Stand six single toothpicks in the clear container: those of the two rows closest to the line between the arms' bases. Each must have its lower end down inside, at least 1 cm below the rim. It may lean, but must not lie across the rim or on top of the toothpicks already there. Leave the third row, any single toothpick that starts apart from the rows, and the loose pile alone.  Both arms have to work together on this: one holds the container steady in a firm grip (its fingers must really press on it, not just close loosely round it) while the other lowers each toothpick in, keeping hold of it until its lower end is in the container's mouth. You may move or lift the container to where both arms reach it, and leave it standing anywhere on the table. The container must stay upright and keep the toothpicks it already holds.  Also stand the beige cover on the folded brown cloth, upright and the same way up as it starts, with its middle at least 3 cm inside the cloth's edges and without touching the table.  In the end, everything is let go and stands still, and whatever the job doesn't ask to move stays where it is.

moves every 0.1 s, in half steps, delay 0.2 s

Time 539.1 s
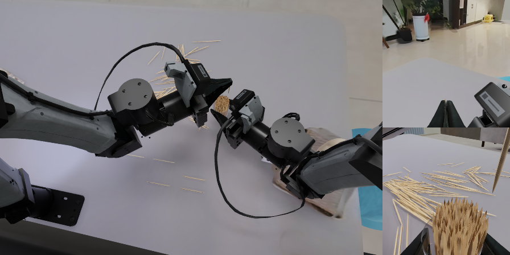C567 R505627316431514571572500569038 L510601318590503543543500410002

R504506497 L500492500
R504506499 L500492500
R504506499 L500492500
R504506499 L500492500
R504506499 L500508500499500504500
R504506499 L500524498495500509500
R504506499 L500538498492500515500
R504506499 L497548496491500518500
R504506499 L497546496491500518500
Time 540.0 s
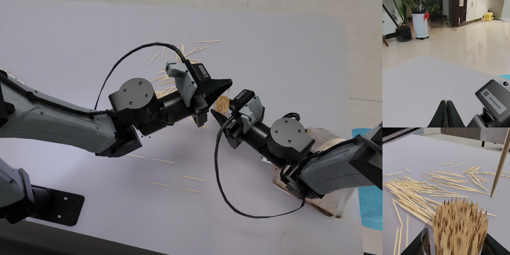C567 R505627316431514571572500569038 L510604318590507543543500410002

R504506499 L495544497492500517500
R504506497 L495536495494500515500
R504506497 L495528497496500511500
R504506499 L497520496497500509500
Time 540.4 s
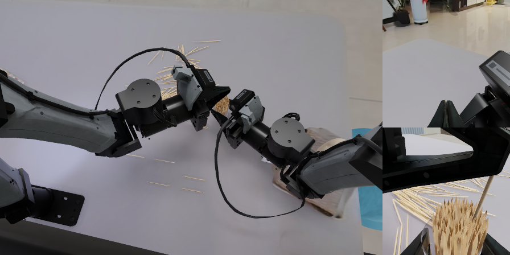C567 R505627316431514571572500569038 L510610318589517542543500410002

R504506499 L497516496497500507500
R504506499 L498512498
R504506499 L500508498
R504506499 L500508498
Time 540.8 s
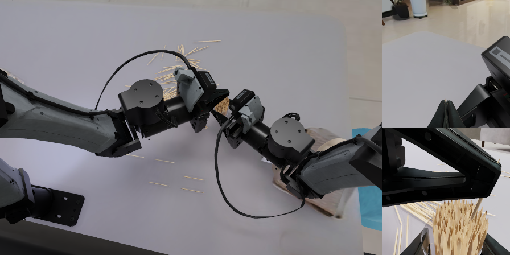C567 R505627316431514571572500569038 L509612318589520542543499410002

R504506499 L500508498
R504506499 L500508498
R504506499 L500508498
R504506499 L500508498
R504506499 L500508498
R504506499 L500506498
R504506499 L500504498
R504506499 L500504498
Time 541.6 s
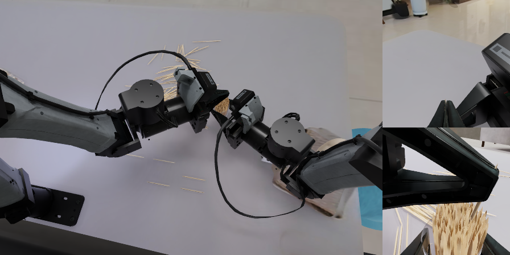C567 R505627316431514571572500569038 L509613318588521542543499410002

R504506499 L500504498
R504506499 L500504498
R504506497
R504506499
R504506499
R504506497 L500502498500500500509
R504506497 L500502498500500500509
R504506499 L500502498500500500505
R504506499
R504506499
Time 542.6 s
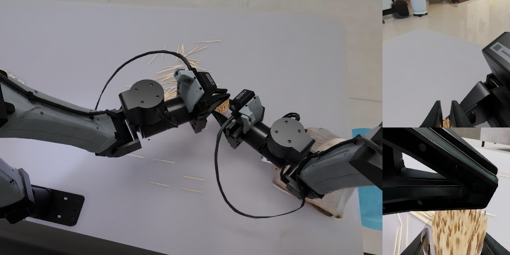C567 R505627316431514571572500569038 L509613318588521542543499410010

R504506497
R504506499 L493486497502500498500
R504506499 L485470494503500495500
R504506499 L467468485500500502500
R504506499 L452466475495500509500
R504506497 L439466461494502517500
R504506499 L434468451493504521500
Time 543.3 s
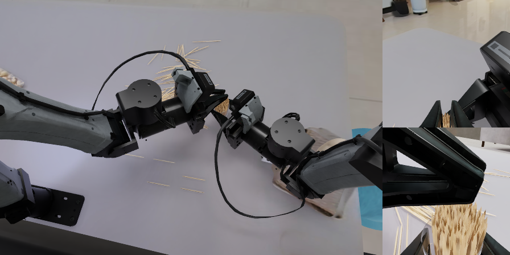C567 R505627316431514571572500569038 L506612316587525541543499410010

R504506499 L444480438494510529510
R504506497 L458488425495518535510
R504506497 L466504410499526547506
R504506499 L472502409502532550500
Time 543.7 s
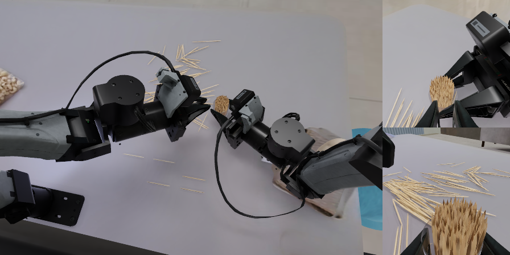C567 R505627316431514571572500569038 L497611309582543537541499409017

R504506499 L476488407503538550500
R504506499 L472486407505542550500
R504506499 L462498411504544556500
R504506499 L453514414503546560500
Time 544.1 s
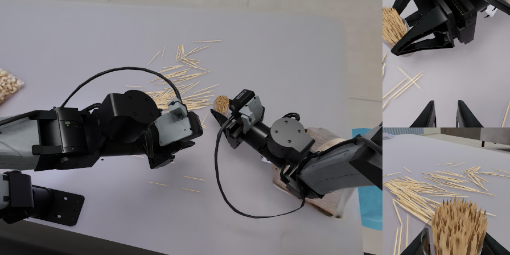C567 R505627316431514571572500569038 L487619289560578516520505402020

R504506499 L453528426501544561500
R504506499 L448546435502542564500
R504506497 L461552453500536555500
R504506497 L479552465501532544500
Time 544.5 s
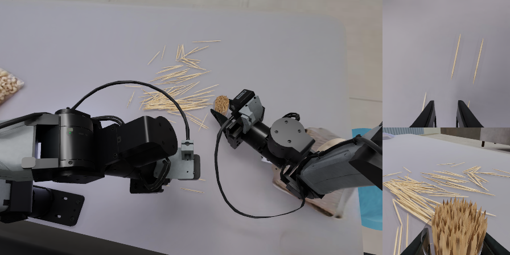C567 R505627316431514571572500569038 L475625275525597502495503400020

R504506499 L489544483501522530500
R504506499 L491538491501514520500
R504506499 L493526497502508512500
R504506499 L494520499501506510500
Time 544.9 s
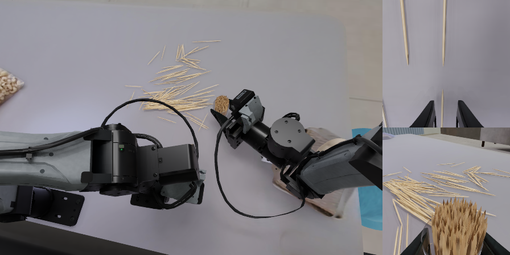C567 R505627316431514571572500569038 L472633271505600499484499401020

R504506497 L494514499501506508500
R504506497 L494514499501506506500
R504506499 L493514497501506506500
R504506499 L493512497501506506500
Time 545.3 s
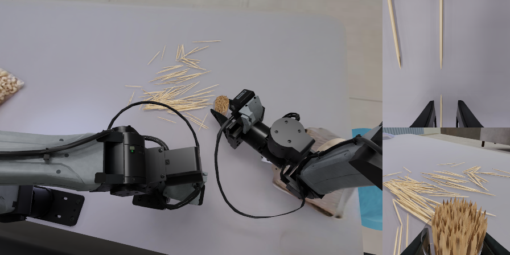C567 R505627316431514571572500569038 L472634271501600499483499402020

R504506499 L493512497501504506500
R504506499 L493514497501504506500
R504506499 L493512497501504506500
R504506497 L493512497501504506500
R504506497 L491512497501504506500
R504506497 L491512497501504504500
R504506499 L491514497501504504500
R504504497 L491512497501504506500
R504506497 L491514497501504506500
R502506498 L491512497501504504500
R504506497 L491512497501504504495
R504506497 L491514497501504506495
R504506497 L491514497501504506495
R504504497 L491512497501504506495
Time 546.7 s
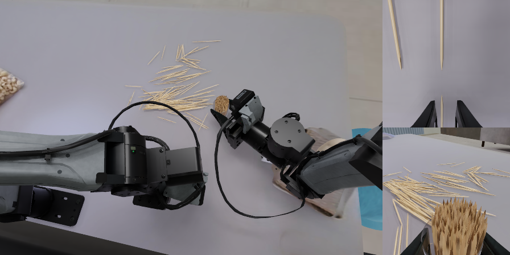C567 R505627316431514571572500569038 L472634271501600499482499402016

R504504497 L491512497501504506495
R504506497 L491514497501504506495
R502506498 L491514497501504506495
R502504498 L490512498501504506495
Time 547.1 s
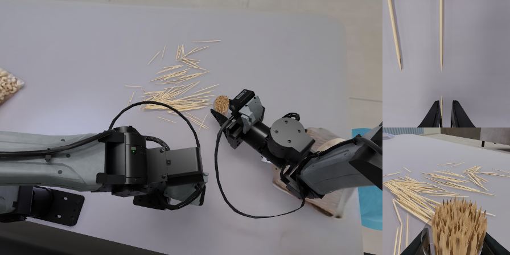C567 R505627316431514571572500569038 L472634271501600499482499402009

R504504497 L490512498501504506495
R504506497 L490514498501504506500
R504504497 L490514498501504506500
R502506498 L490512498501504506500
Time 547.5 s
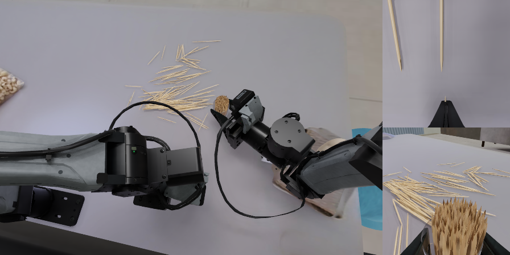C567 R505627316431514571572500569038 L472634271501600499482499402001

R504506497 L490512498501504506509
R504504497 L490514498501504506500
R504504497 L490514498501504506500
R502506498 L490512498501504506500
R504506497 L490514498501504506500
R504504497 L490512498501504506500
R504504497 L490514498501504506500
R504506497 L490514498501504506500
R504506497 L496498499502504500500
R504506497 L500484498501504494500
R502504498 L509464503504502483500
R502504498 L517442506504500473500
R504506497 L535424517505494455500
R504504499 L544420526506488445500
R504506497 L546426540507482438500
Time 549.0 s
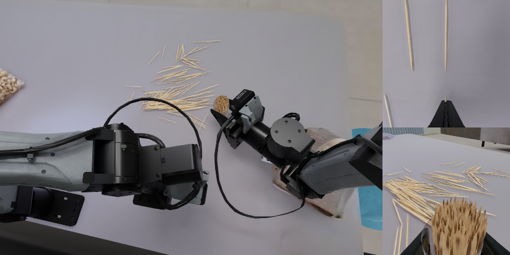C567 R505627316431514571572500569038 L477628271515599501482503402001

R502506498 L544432552505476439500
R502506498 L542440562505472439500
R504506497 L538444567503470439500
R504504497 L531450572501468439500
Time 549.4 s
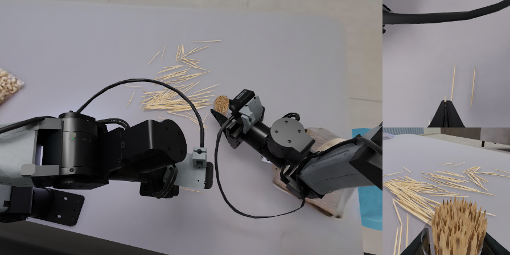C567 R505627316431514571572500569038 L489616277549587507493512401001

R502506498 L525452575501468439500
R502504498 L515452575499470441500
R504504497 L507454576500472443500
R504504499 L497462573498474448500
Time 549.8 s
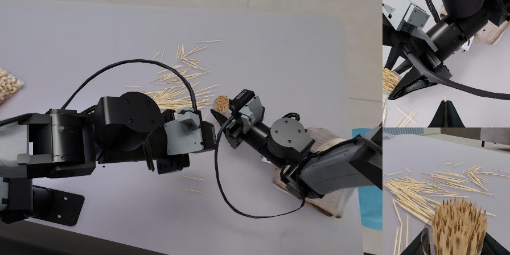C567 R505627316431514571572500569038 L499605290578559520515514402001

R504506499 L492476570497476454500
R502504498 L491504564496480462500
R502504498 L491518562495484468500
R502504498 L501530561496486474500
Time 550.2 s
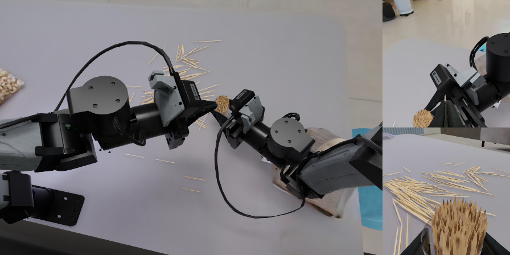C567 R505627316431514571572500569038 L502593303591524534533509406001

R504504497 L511532557497490478500
R504506497 L519542546496494484500
R504504497 L524536539498496486500
R502504498 L531522530500498490500
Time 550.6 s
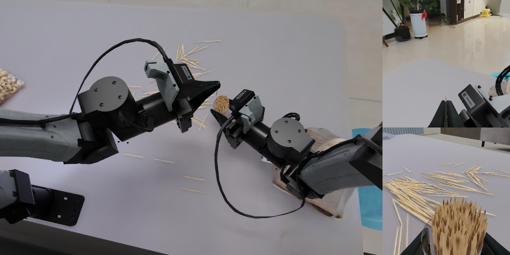C567 R505627316431514571572500569038 L504595313591506542542503409001

R502506498 L530518524501500494500
R504504497 L523512519
R504504497 L517510516
R504504497 L510502513
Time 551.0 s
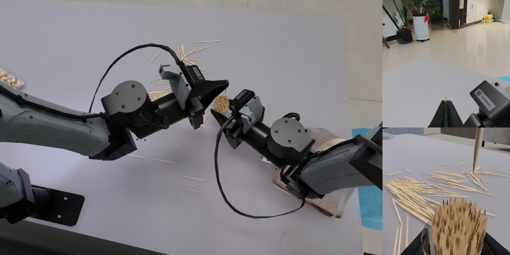C567 R505627316431514571572500569038 L509601317590503543543501410001

R504506497 L503496510
R504504497 L501492508
R502504498 L501492508
R502506498 L501492508
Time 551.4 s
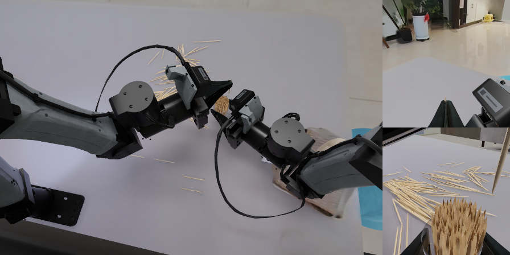C567 R505627316431514571572500569038 L510602318590503543543501410001

R504504497 L499492508
R504506499 L499492508
R504506497 L499492508
R502504498 L499492508
R502506498 L501492508
R504504497 L501494506
R504504499 L502496502
R504506499
R502504498
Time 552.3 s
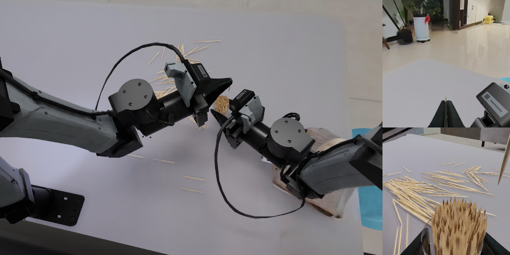C567 R505627316431514571572500569038 L510602319590502543543501410001

R502506498 L500512500497500505500
R502504498 L500526500495500509500
R502504498 L498542498492500515500
R502504498 L496552499491500520500
R504504497 L495552497489500522500
R504504499 L493548497491500520500
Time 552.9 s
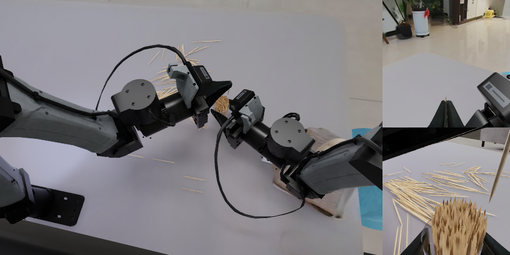C567 R505627316431514571572500569038 L510606318590509543543500410001

R504506497 L495534497494500513500
R502504498 L495524497496500511500
R502506498 L495520497495500509500
R504504497 L498514498497500507500
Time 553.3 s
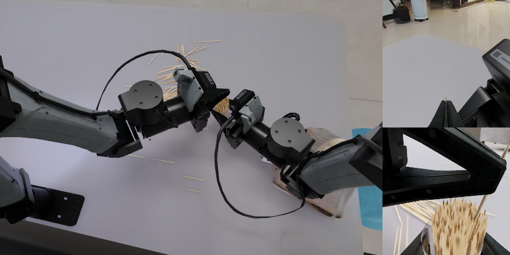C567 R505627316431514571572500569038 L509612318589518542543500410001

R504504499 L498506498
R504504497 L498504498
R502504498
R502504498
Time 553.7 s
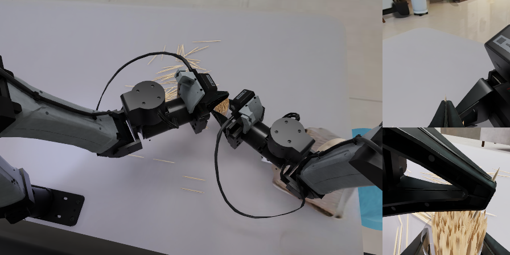C567 R505627316431514571572500569038 L509614318588521542543500410001

R504506497
R504504497
R504506497
R504506497
R504506497
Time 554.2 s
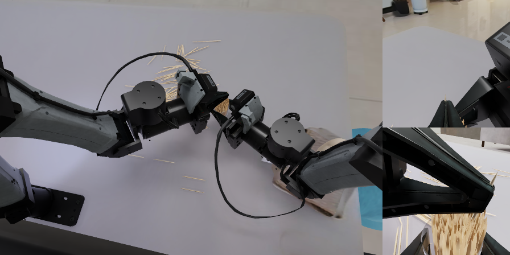C567 R505627316431514571572500569038 L509615318588522542543500410001

R502504498 L500498500502500500514
R502504498 L500498500502500500510
R504504497
R504504499
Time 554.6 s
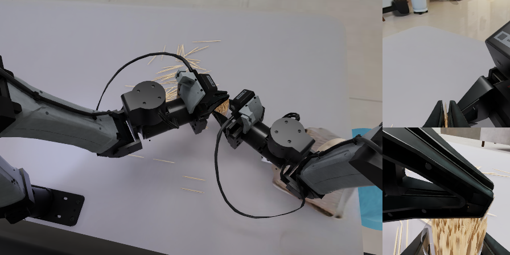C567 R505627316431514571572500569038 L509615318588522542543500410010

R504506497
R502504498
R502504498 L493482497501500496500
R504504497 L487466492503500493500
